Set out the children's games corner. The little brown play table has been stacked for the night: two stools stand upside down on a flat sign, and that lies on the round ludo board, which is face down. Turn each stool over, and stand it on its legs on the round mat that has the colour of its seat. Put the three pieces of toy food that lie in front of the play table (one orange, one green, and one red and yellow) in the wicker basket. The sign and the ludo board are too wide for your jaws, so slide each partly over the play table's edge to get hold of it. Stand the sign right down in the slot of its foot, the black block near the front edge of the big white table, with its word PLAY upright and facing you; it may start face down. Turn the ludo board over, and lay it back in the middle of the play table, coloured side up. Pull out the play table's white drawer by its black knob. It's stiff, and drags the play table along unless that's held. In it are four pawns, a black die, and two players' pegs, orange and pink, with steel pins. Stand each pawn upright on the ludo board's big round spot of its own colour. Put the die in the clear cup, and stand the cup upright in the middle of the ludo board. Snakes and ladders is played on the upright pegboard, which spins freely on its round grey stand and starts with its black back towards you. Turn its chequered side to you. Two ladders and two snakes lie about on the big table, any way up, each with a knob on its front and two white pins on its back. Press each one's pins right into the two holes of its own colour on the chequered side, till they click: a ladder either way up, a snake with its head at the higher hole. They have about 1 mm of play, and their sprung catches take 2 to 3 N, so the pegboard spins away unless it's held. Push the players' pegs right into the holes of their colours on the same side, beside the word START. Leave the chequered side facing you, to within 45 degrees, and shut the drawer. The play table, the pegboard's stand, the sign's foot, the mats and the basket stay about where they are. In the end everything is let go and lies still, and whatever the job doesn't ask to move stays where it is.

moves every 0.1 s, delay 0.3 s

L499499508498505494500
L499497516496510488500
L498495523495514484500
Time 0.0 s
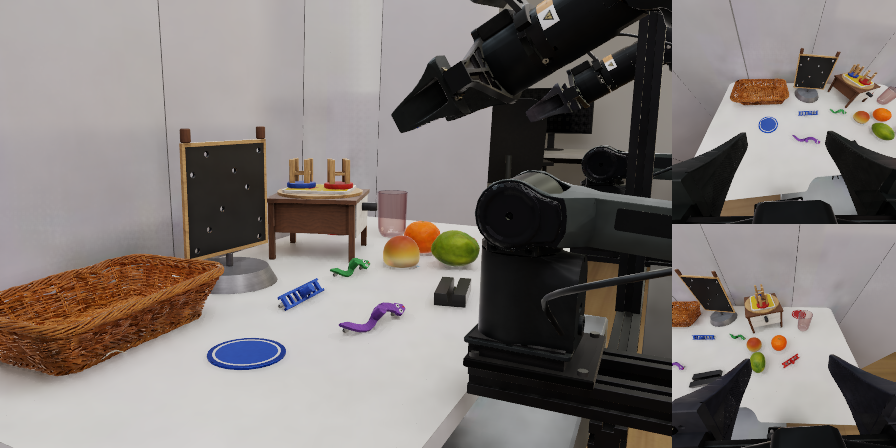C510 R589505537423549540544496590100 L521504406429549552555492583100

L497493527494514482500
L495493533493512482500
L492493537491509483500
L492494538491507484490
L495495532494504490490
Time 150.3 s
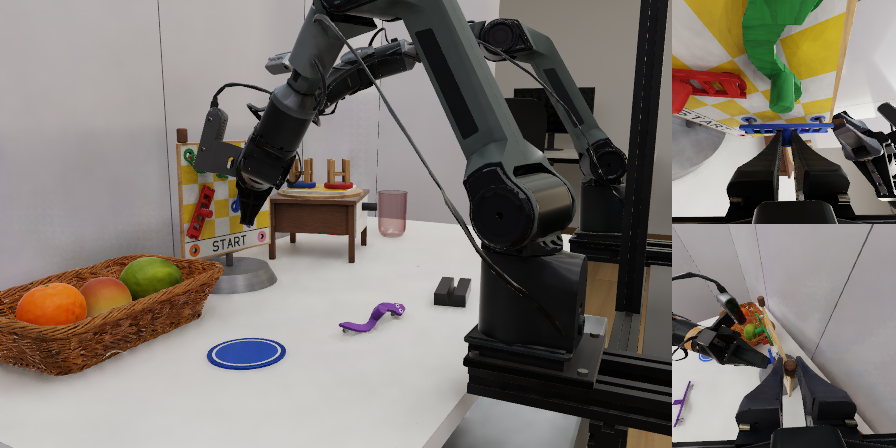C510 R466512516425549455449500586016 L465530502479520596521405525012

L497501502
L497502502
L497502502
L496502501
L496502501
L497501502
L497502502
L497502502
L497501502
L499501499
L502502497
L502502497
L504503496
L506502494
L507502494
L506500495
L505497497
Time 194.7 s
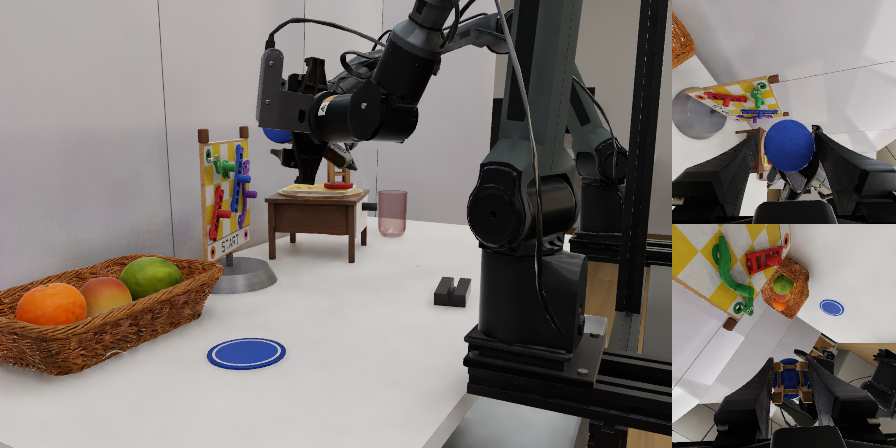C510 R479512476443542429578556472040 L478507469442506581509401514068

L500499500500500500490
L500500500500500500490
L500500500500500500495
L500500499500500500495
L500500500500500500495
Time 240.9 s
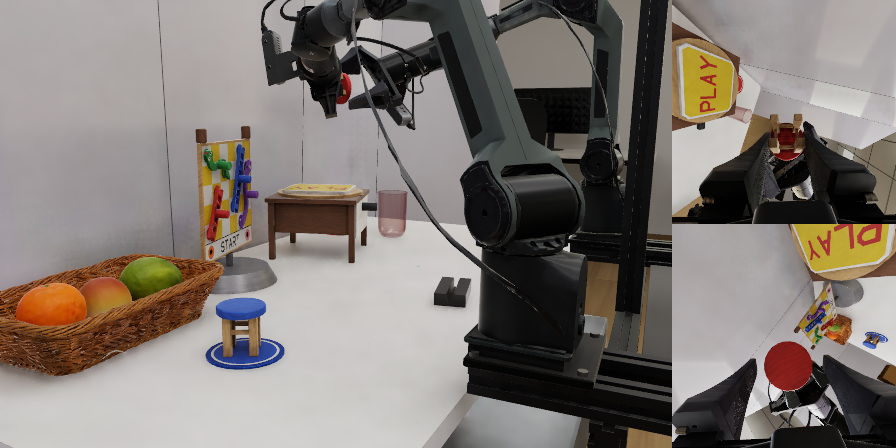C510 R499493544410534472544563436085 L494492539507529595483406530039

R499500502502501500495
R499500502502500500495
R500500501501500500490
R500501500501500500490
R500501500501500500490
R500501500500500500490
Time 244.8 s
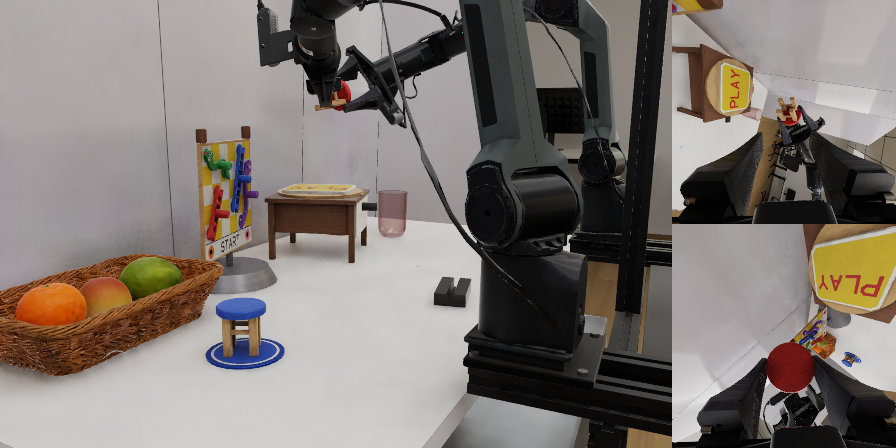C510 R499497553415542469552574458057 L493488519503534594491407534058

R503512517516489497500 L497513461490500517500
R502511516515490497500 L496513464491500516500
R502512516516490497500 L495512463491499517500
R502513517517490497500 L495513460490499518500
R503512516515490498500 L495512464491499516500
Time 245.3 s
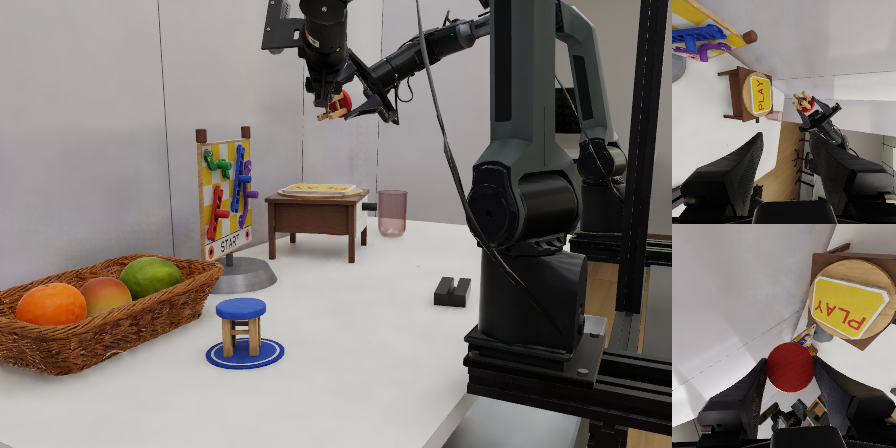C510 R499500559420550467558579479057 L495491505498544590509411544058

R503513518516490498500 L495511463490499517500
R503515519516489497500 L495512460490499518500
R502513517515491497500 L495511464491499516500
R503515518516490497500 L494511462491499516500
R503516519517490497500 L494511460490500518500
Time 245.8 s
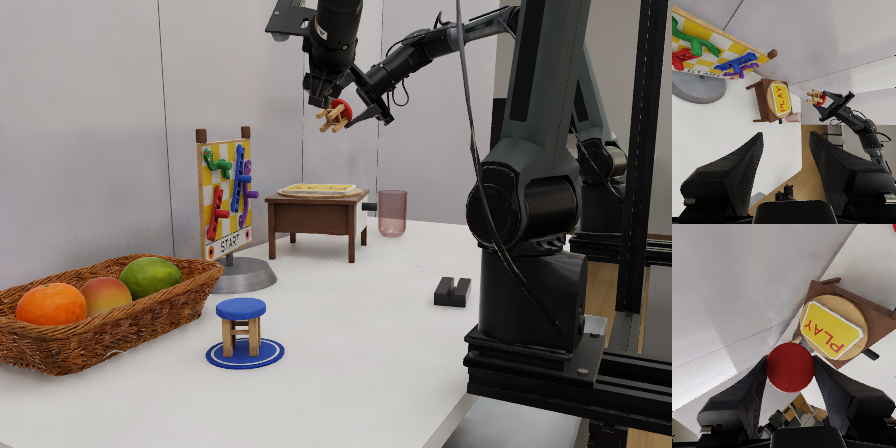C510 R499505567426559468561579506057 L495495488487554583529422555058

R502515518515491498500 L494510463491500517500
R502517520516491497500 L494510463490500517500
R502518521517490497500 L495510460490499518500
R502516519515490497500 L495509464491499516500
R503518520516490497500 L494509462491499516500
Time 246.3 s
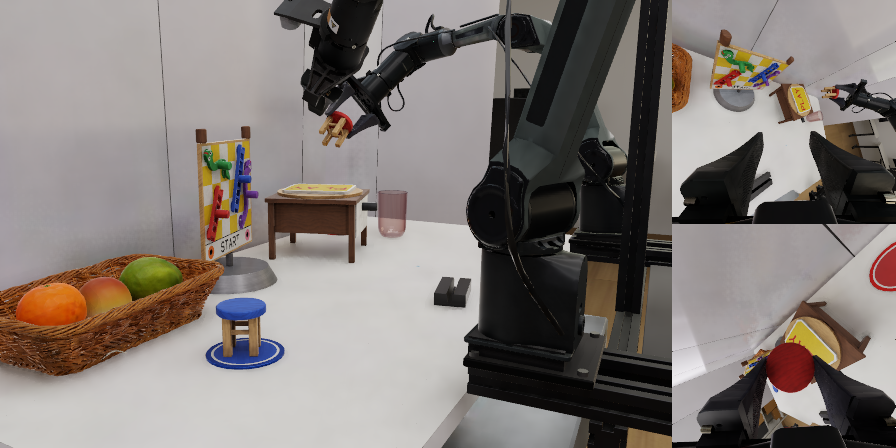C510 R499511574432568472561573529057 L495498472476559577545436563058

R503519520517490498500 L494509461491499517500
R503518519516491498500 L495508464491500516500
R501518521516491498500 L495508463491500517500
R500519525517491498500 L495508460490500518500
R500517523516492499500 L495508464491500516500
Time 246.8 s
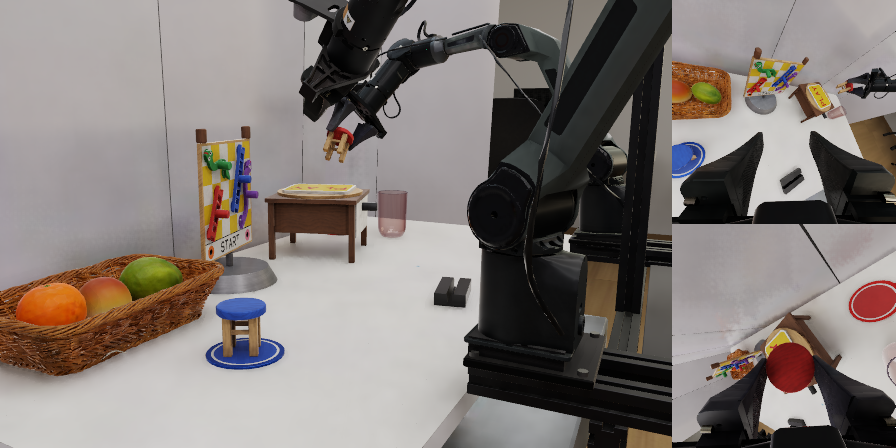C510 R500519580439575476558563552057 L495500456463561570557455569058

R500519524517492499500 L495507463490500517500
R500521526519491498500 L496508460490500517500
R500519524517492499500 L497508464490500515500
R500521525518491498500 L498510464490500515500
R500523527519490498500 L499510462490500514500
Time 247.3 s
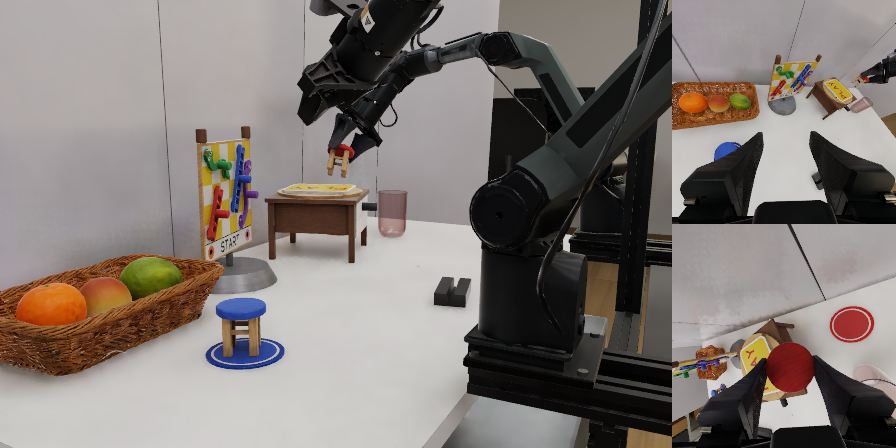C510 R500528587444581483551550570057 L494503440450558564565476572058

R499519523517492499500 L499509470492501511500
R499522525518491499500 L501506485495502506500
R500526528520489498500 L501504497
R501533531522488497500 L500503500
R502534531522488497500 L500503500
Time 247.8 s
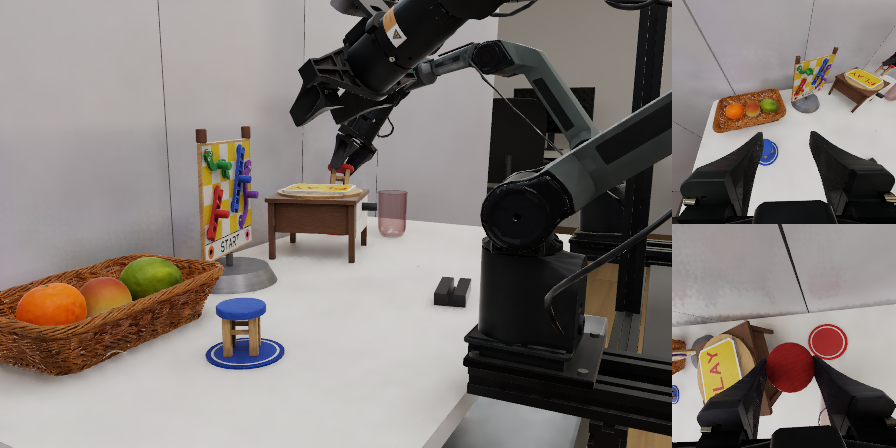C510 R500537595447585493541533585057 L493504425437553557567500574058

R501524523517492498500 L500503500
R501519518513494499500 L500503500
R500517515511495499500 L500503500
R500517514510496499500 L499502500
R501517511507497499500
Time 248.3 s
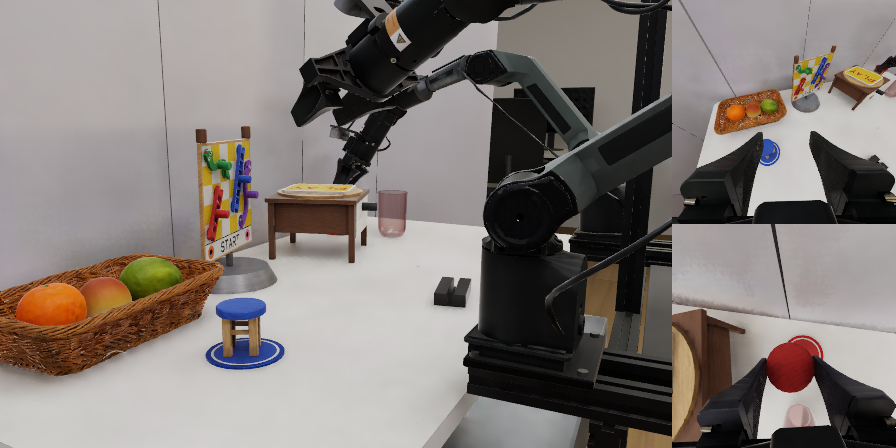C510 R501549604450586505528510596057 L494505425437553557568501573058

R501514509505498499500
R501511507504499500500
R501509506504500500500
R501508505503500500500
R500508505
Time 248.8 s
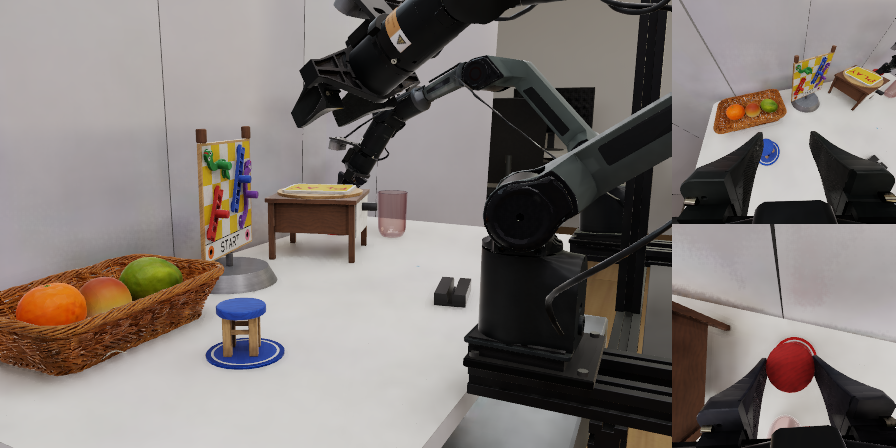C510 R500556607450586509523503597058 L494505425437553557568501574058

R500509504
R500506504
R500503504
R500500503
R500499503501501501514
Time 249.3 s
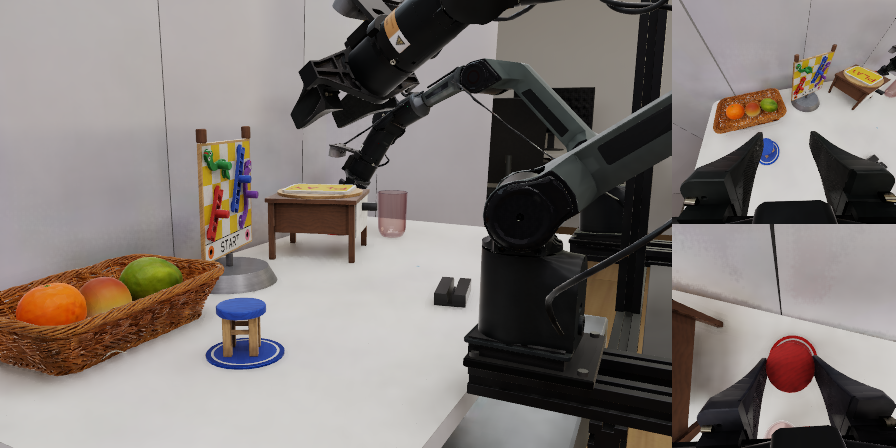C510 R501560608451587510522501598058 L494505425438553557568501574058

R500499503501501501514
R500499503501501501509
R500499502
hold
hold
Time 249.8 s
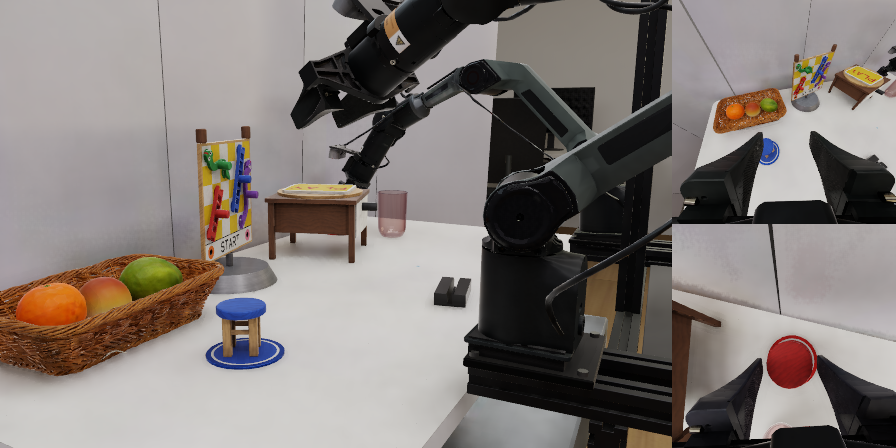C510 R501560608451586511522500598070 L494505425438553557568500574058

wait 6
R506487498
R512475495
R511463488499501501500
R508457481498502501500
R499455469495504501500
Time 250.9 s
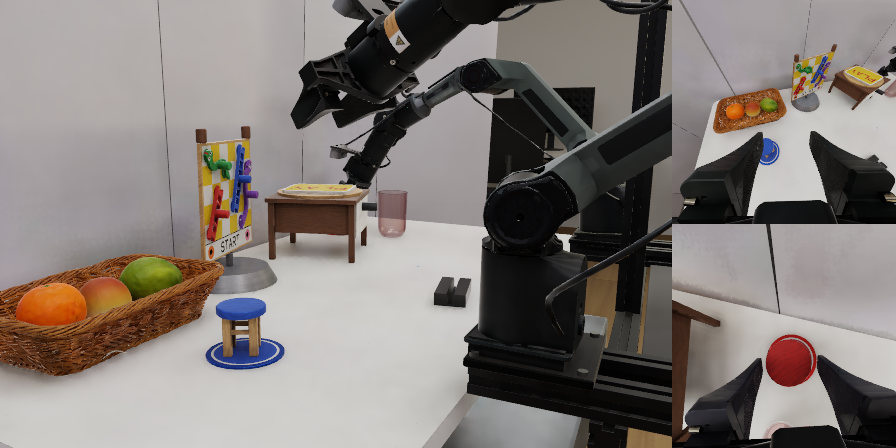C510 R502559608451586512522500597070 L494505425438553557568500574058

R491455459493504501500
R482458448492505500509
R479462442491506500509
R480473446492506500505
R481482453493506501500
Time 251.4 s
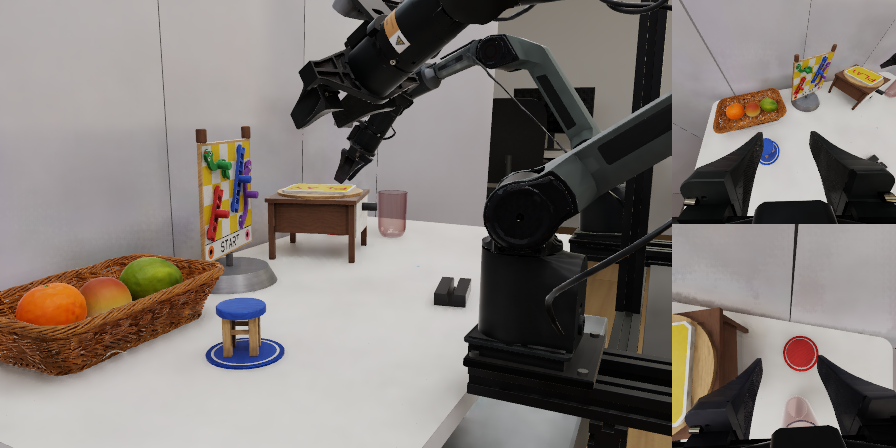C510 R502540599447584511527505596073 L494505425438553557568500574058

R483488461494505501500
R489494472496504500500
R491498476497503500500
R492501478497503500500
R491502480498503500500
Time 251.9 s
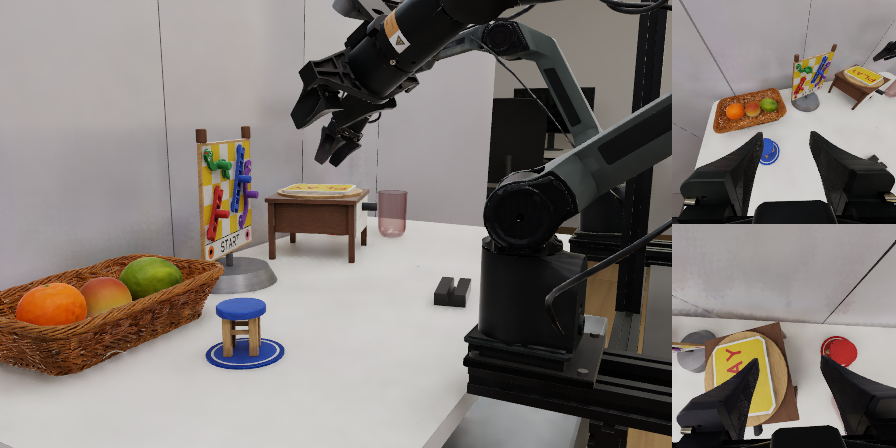C510 R493531579446584506535516592079 L494505425438553557568500574058

R492501482
R493501486499502500500
R495501489
R495500491500501500500
R495501492500501500500
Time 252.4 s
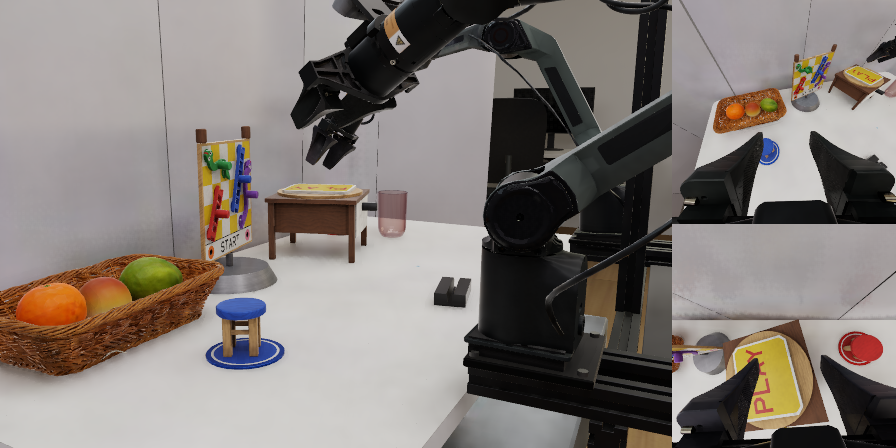C510 R489531571446584504538520590079 L494505425438553557568500574058

R496501492
R496502491500501500500
R497502493
R498502496
R498501498
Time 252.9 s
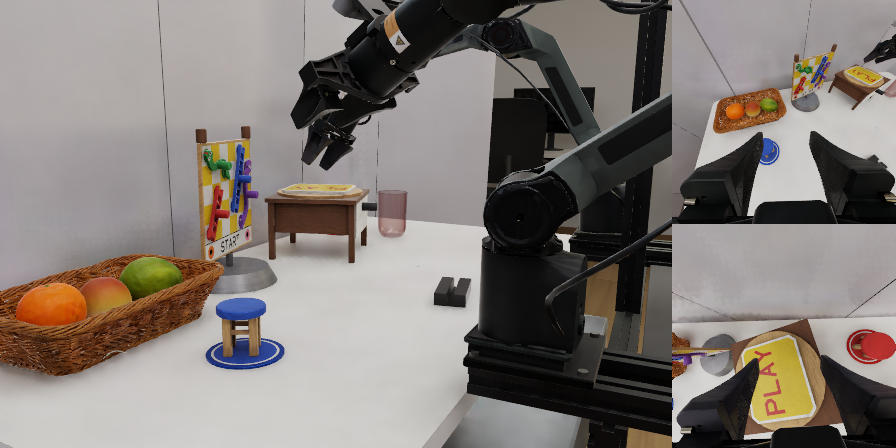C510 R487531567446584503540522589079 L494505425438553557568500574058

hold
hold
R500507497501501500500
R502514496
R503517495500502500500
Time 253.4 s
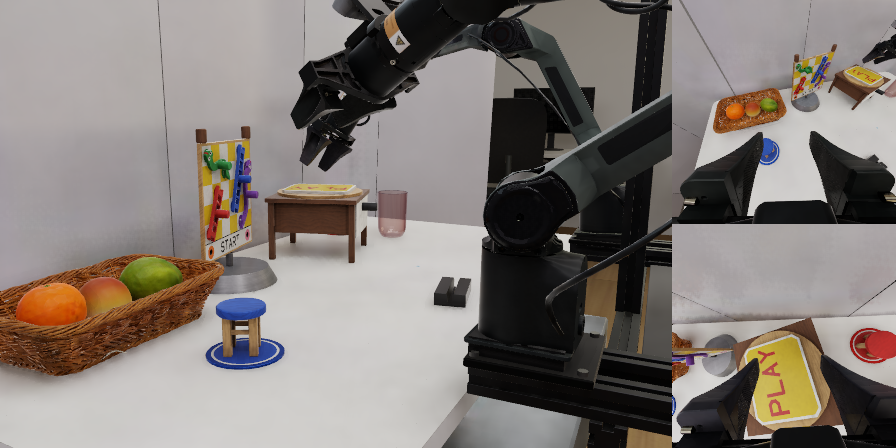C510 R487531566445584503540523589079 L494505425438553557568500574058

R503515495500502500500
R501511495
R501508496501502501500
R501504498
hold
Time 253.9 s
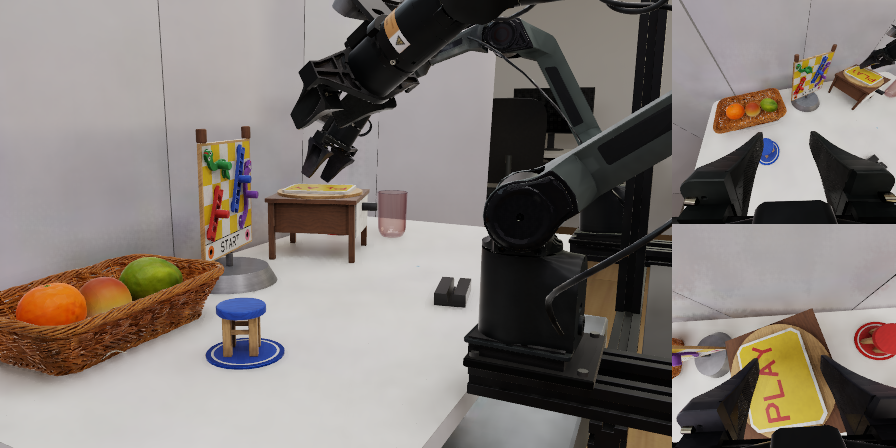C510 R488537564446584504542523588079 L494505425438553557568500574058

R499498497
R498498493
R498498490
R498498489
R498498488
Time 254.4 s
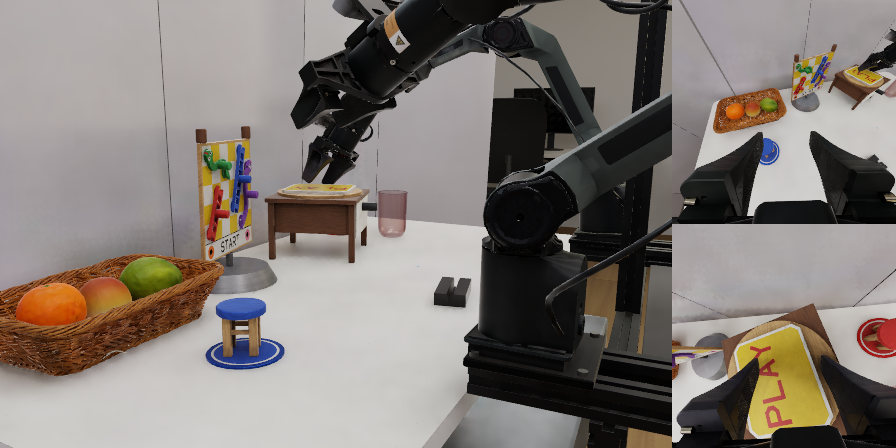C510 R488539563446584506544522587079 L494505425438553557568500574058

R498499486
R498500484
R498500482
R498500482
R497500482
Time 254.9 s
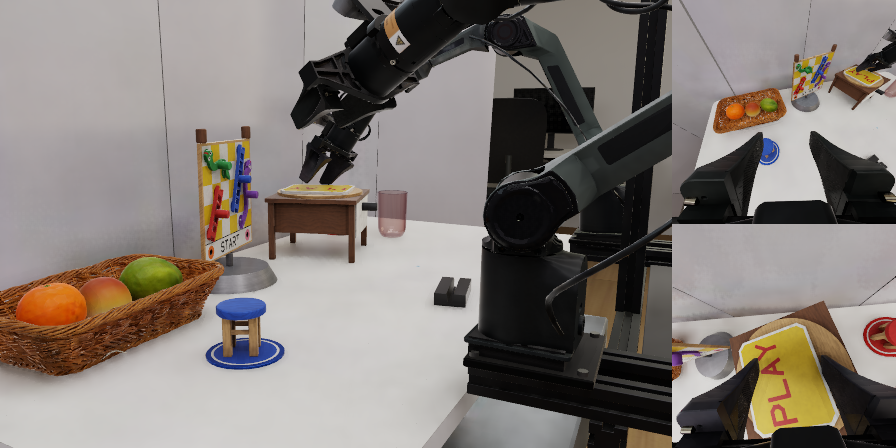C510 R487539559445584506543522587079 L494505425438553557568500574058

R497500482
R497500482
R498501482
R498501483
R499500485
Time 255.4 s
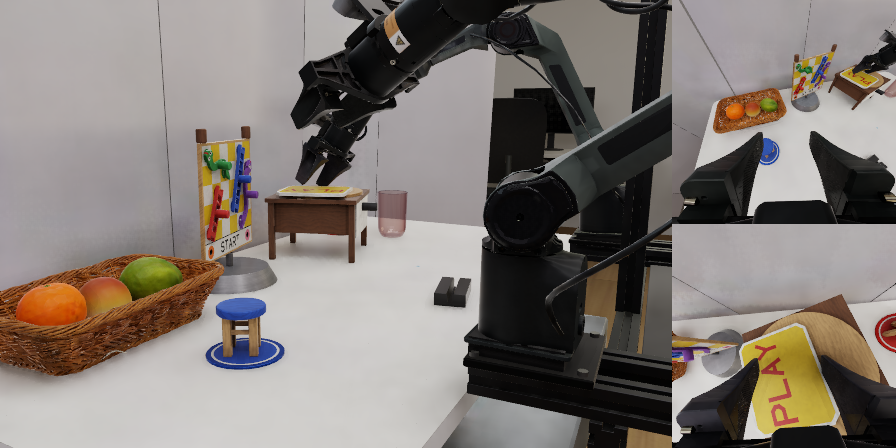C510 R486539553445584506543522587079 L494505425438553557568500574058

R499500486
R500501490
R500501494
R501496500
R502491504
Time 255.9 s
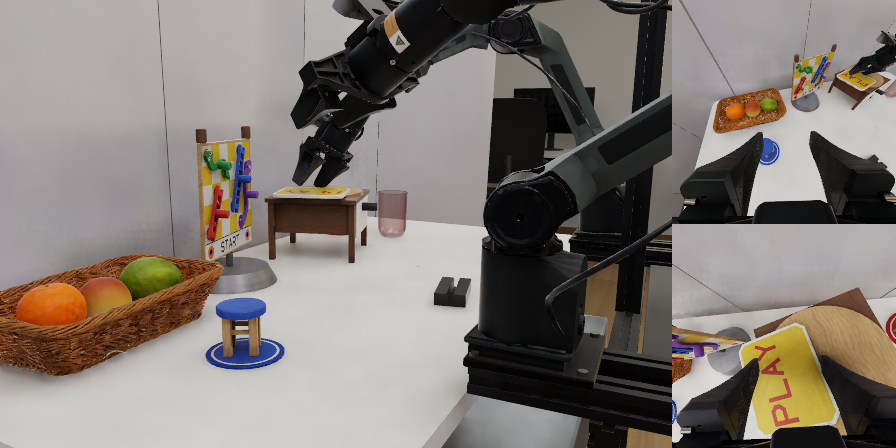C510 R485539546445584506543522587079 L494505425438553557568500574058

R503482505
R503474505
R502478504
R501487503
R501495502
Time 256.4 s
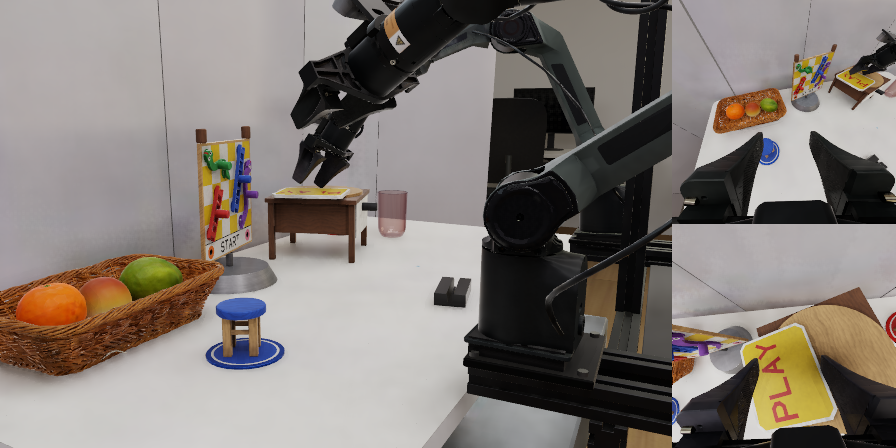C510 R485538546446584506544522587079 L494505425438553557568500574058

R501497502
R501498502
R501498502
R501498501
hold
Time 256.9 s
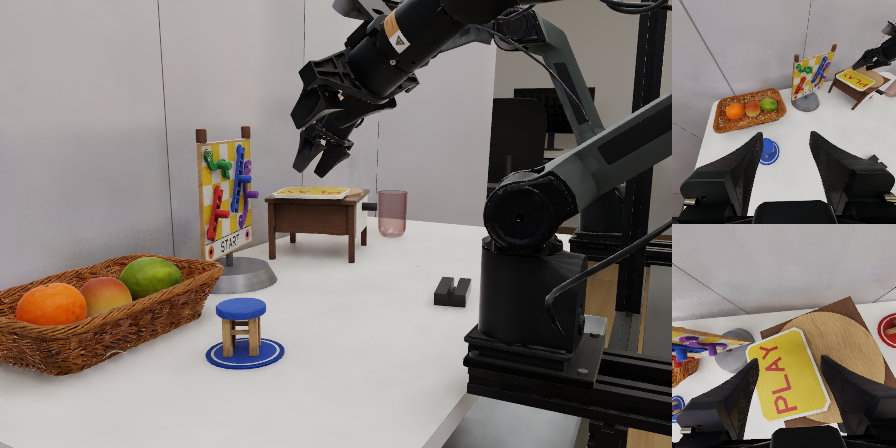C510 R485532547446584507544521587079 L494505425438553557568500574058

hold
hold
hold
hold
hold
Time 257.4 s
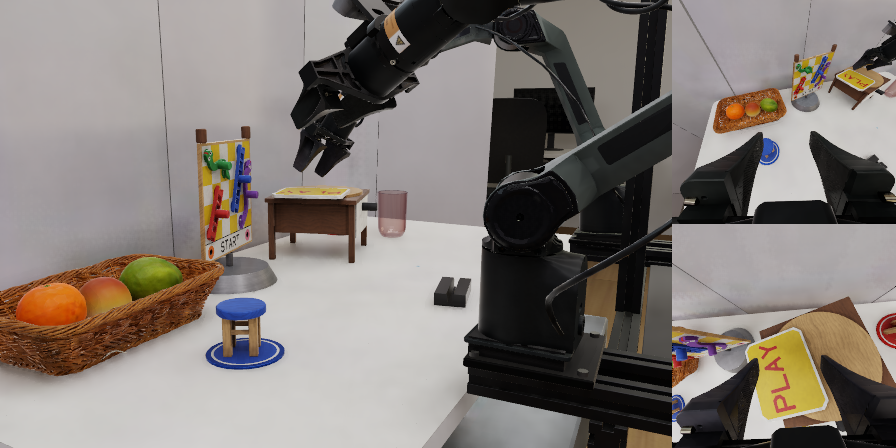C510 R485532547446584507544521588079 L494505425438553557568500574058

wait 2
R514496499501499502495 L490502510503497497500
R528491498503498504495 L480504520506494494500
R535489497505497506490 L474503526508491493500
R535488498506497507490 L471501529509491494500
R536488498507497507490 L472501533510491495500
R537488499507497507490 L472501535511492496500
R534489500507497506490 L476500535512493497495
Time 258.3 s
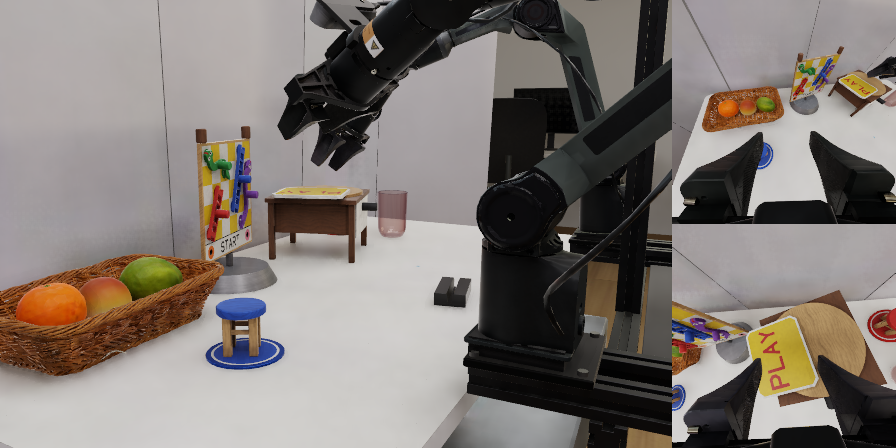C510 R494528546443582507541521589070 L488508431439556556563491577058

R530490500507497505490 L480499534511495498495
R531490499507497505494 L483500537512496498490
R534490499507497506500 L484501540513496498490
R536489499508496506500 L483502542514496498490
R525493500506497505500 L488499531511497498490
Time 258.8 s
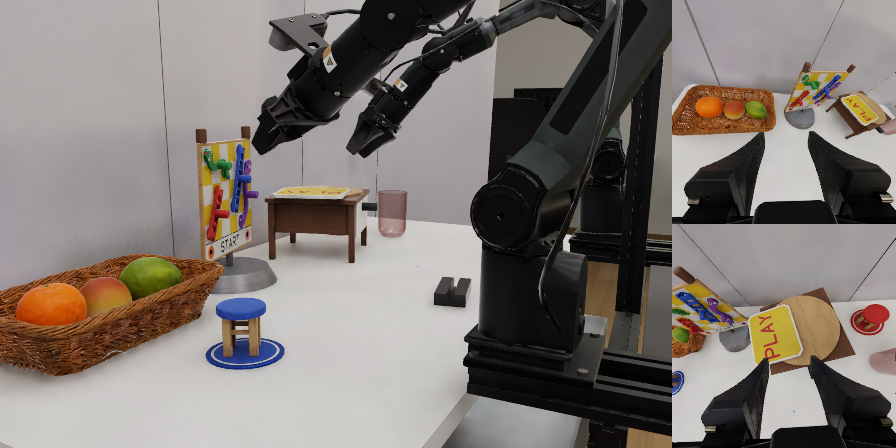C510 R509522544436576511536518591052 L479512444439555557553475581052

R522494500506497504500 L490498528511498498491
R523493500505497504500 L492499530511499498495
R530491499506497505500 L492502538513500498500
R535489498506497506500 L494503543515501497500
R537488497506497506500 L495504546516501496500
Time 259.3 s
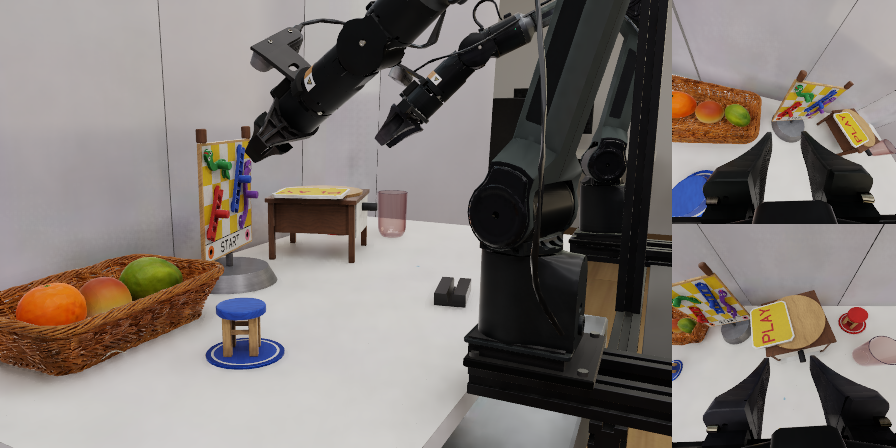C510 R522518544430570514532513594051 L473515457439551560546461580035

R538488497506497506500 L498504547517503495500
R539488497506497506500 L500504547517504494500
R538491497506497505500 L503503545517504494500
R539492496506497504500 L506504544516505493500
R540492496506497504500 L508505543516506493500
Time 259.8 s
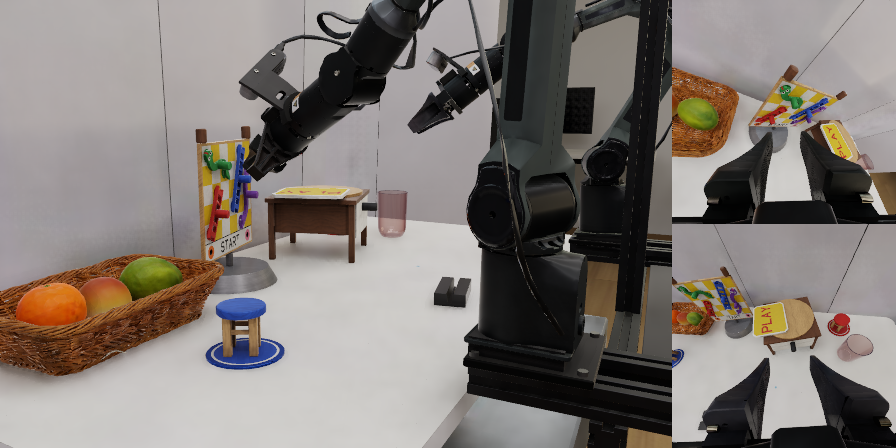C510 R535512543424563516527508596051 L470520471441545567541445573035

R537493496505497503500 L509504540515507493500
R522499496502498501500 L512505541516508491500
R509503496 L515506542516509490500
R502505498 L514504535513508492500
R501507499 L517505534514509490500
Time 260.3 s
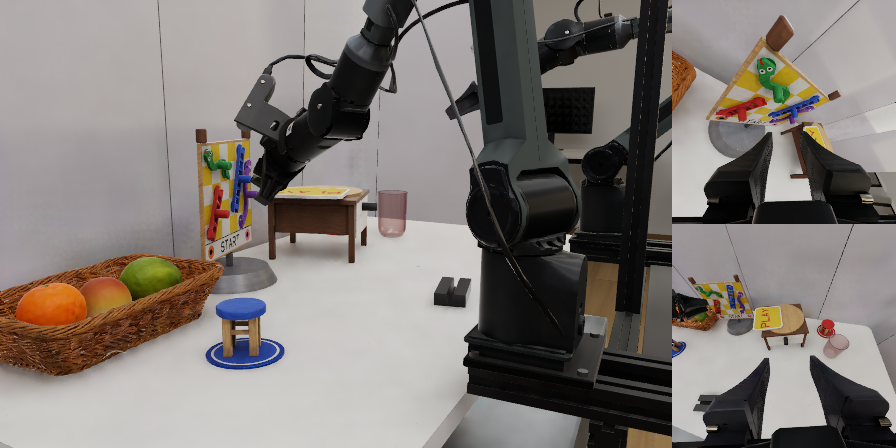C510 R552505543418554520524501597051 L470526487448538577535427559035

R501506499 L519507537515510489500
R501506499 L518503530512509491500
R500504500 L521505530512510490500
R500503500 L522506532512511488500
R500502500 L519503526510509491500
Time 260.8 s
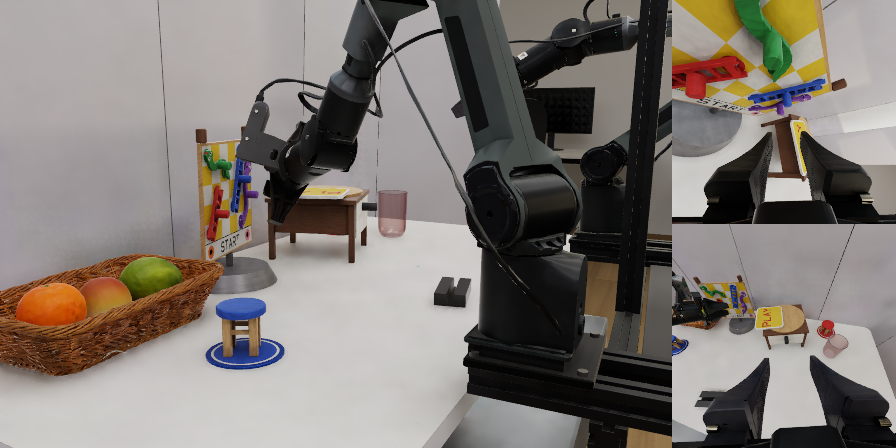C510 R554504542417553519522500597051 L473533502461530587524412541035

L521503523510510490500
L521503522509510491500
L520503522510509490500
L518500517507508494500
L517499514506507495500
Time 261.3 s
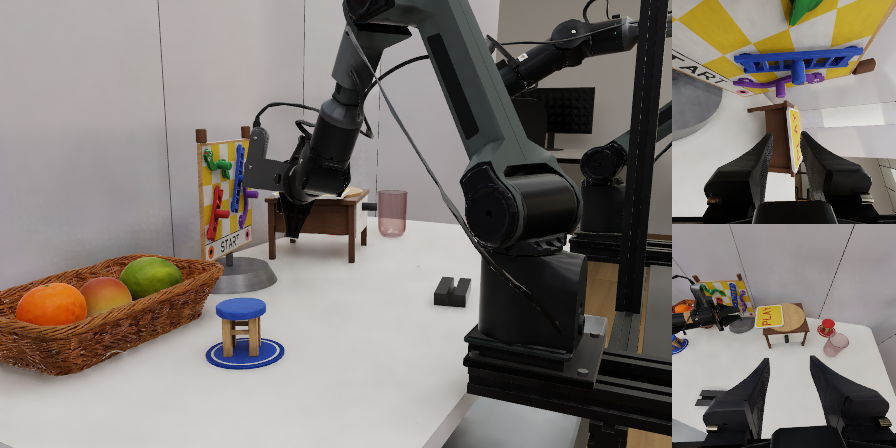C510 R554505541418553519522500597051 L478538511473524593512405528035

L515497512506507495500
L515498512506507495500
L515498511505507496500
L515497510505506497500
L515497510505506497500
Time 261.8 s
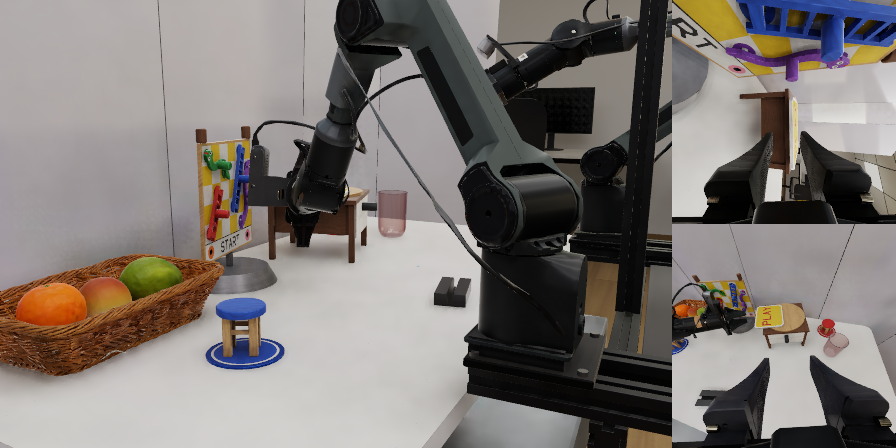C510 R554505541418553519522500597051 L482541516481520596503402521034

L514497510505506497500
L513496509504506497500
L512495507503505499500
L510493505502504500500
L509493504502503501500
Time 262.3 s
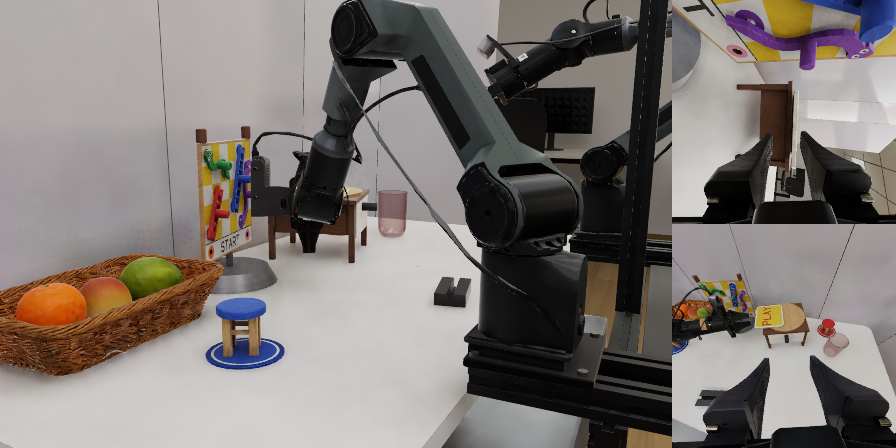C510 R554505541418553519522500597051 L484543519486517598497401517034

L509493504502503501500
L509493504502503501500
L507493503502503501500
L505494502
L502496501
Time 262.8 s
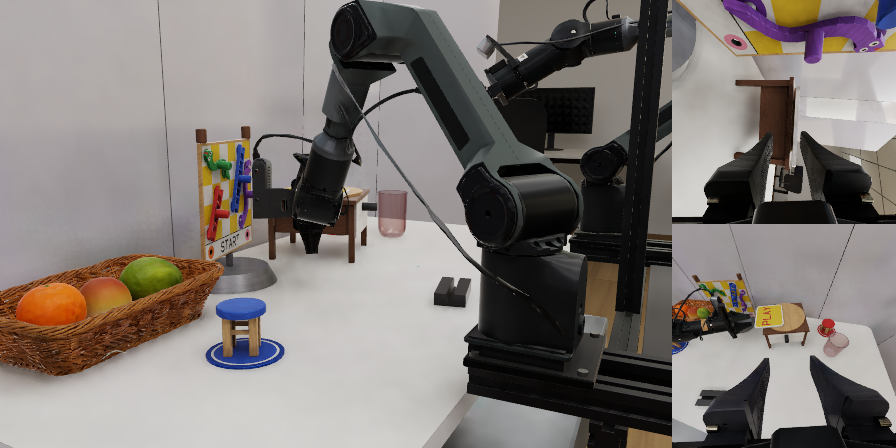C510 R554505541418553519522500597051 L485544520488516598497401516034

L501497500
L499497500
L499498500
L500498500
hold
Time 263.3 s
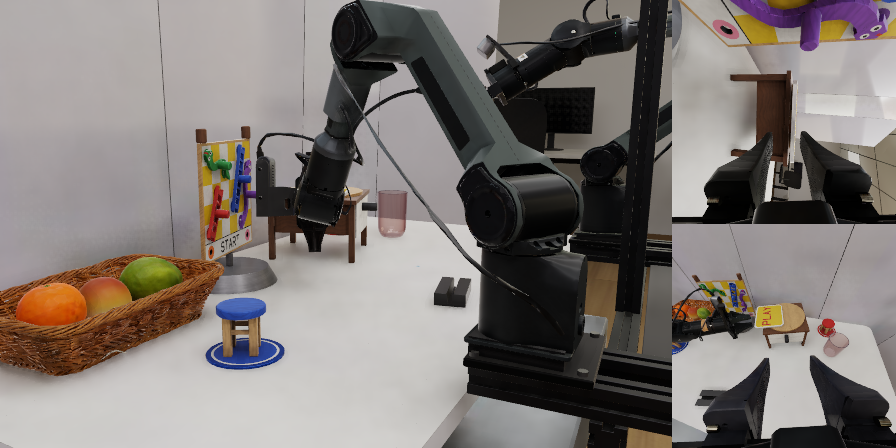C510 R554505541418553519522500597051 L487543520490515598497401515034

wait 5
L498498508504499501500
L496496517508499502500
L495496521510499502500
L494500520509499502500
L494503517507498501500
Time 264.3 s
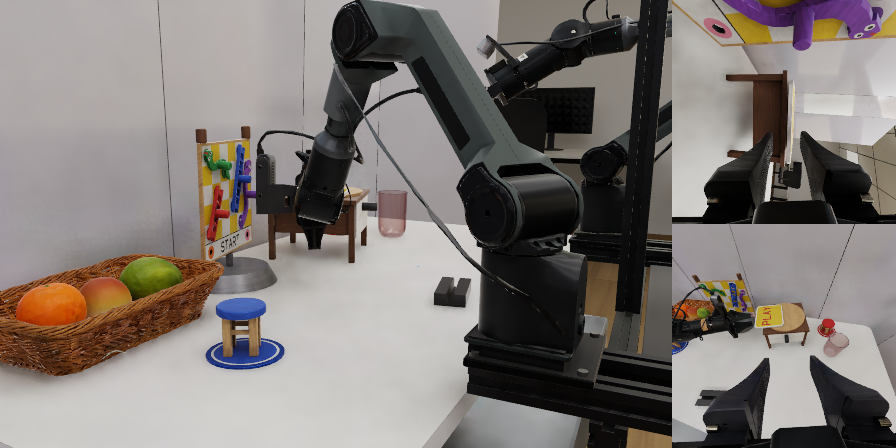C510 R554505541418553519522500597051 L487541522490512599499401512034

L494503515505498501500
L495505509503498500500
L497506504
L497507501499499500466
L497508500499499500466
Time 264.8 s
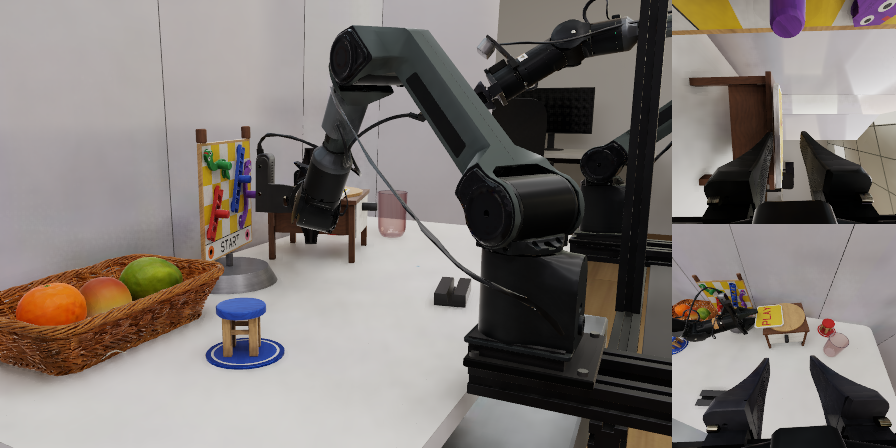C510 R554505541418553519522500597051 L486538530490500599501400500034

L498508500499499500481
L498507500499499500495
L498505500499499500495
L498502500500499500495
L498493500498499499495
